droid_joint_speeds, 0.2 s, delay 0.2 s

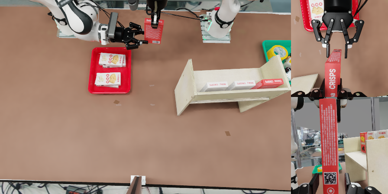R joints 33 -1 14 -143 137 119 -150, 323 21 337, 11 99 2, 99 -11 -11, 47. L joints -11 9 -47 -85 4 89 38, 336 55 447, -7 0 -100, -99 10 7, 22. Camera 866 21 1045, -32 0 -95, -2 100 1

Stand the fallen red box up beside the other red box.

[0.00, 0.00, 0.00, 0.00, 0.00, 0.00, -0.01, 0.00, -0.01, 0.01, 0.00, -0.01, 0.00, -0.01, -0.01, 0.76]
